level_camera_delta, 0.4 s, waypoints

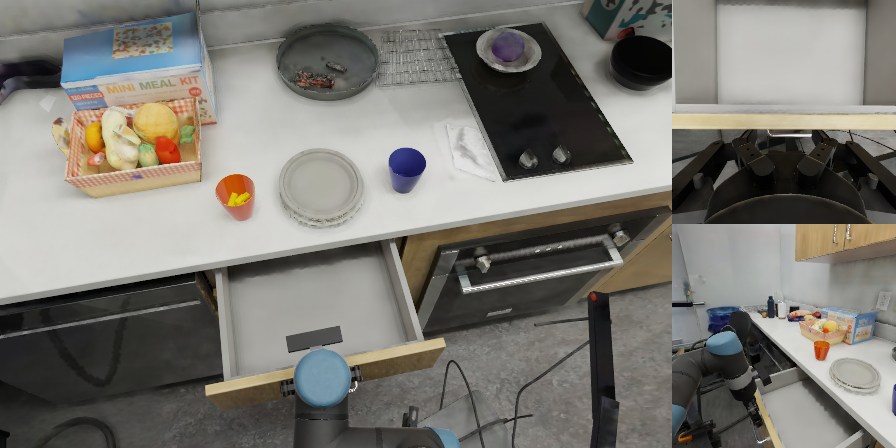R -28 953 221, -4 98 20, 98 -1 20, 85. Camera 891, 0 86 51, 100 0 0

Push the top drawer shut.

R497504528508500502501
